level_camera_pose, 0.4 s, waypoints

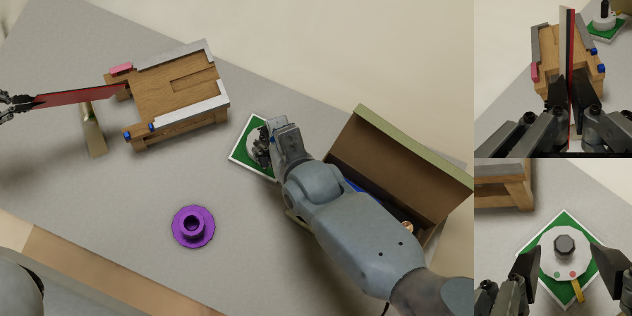R 64 1228 350, -21 82 53, 93 1 36, 48. L -373 1091 384, 83 47 31, 23 22 -95, 5. Camera 1380, 0 97 24, 100 0 0
R516807338479582553593501536048 L407773346583547531523522405005

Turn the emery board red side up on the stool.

R516807337479582553593501536050 L408775346587539529543467416000
